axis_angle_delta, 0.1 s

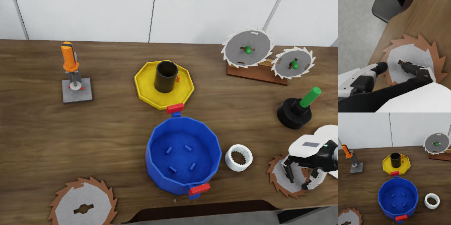R 261 -307 17, -44 3 -90, 81 44 -38, 27, tips -5 118 183, -5 164 178, -14 122 115, -33 124 111, -52 127 109. L 210 269 5, 96 -29 0, 0 -1 -100, 3, tips 9 133 173, 7 154 171, 17 124 114, 36 124 110, 55 128 108. Camera 84 181 724, 50 -20 -84, -16 -98 14

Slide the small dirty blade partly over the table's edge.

right position: -3.0 0.1 -0.3; rotation: 0.06 1.00 -0.04 2.0; gripper: 3.3; thumb: 0.0 0.0 0.0; index: 0.0 0.0 0.0; middle: 0.0 0.0 0.0
left gripper: 0.0; index: 0.0 0.0 0.0; little: 0.0 0.0 0.0
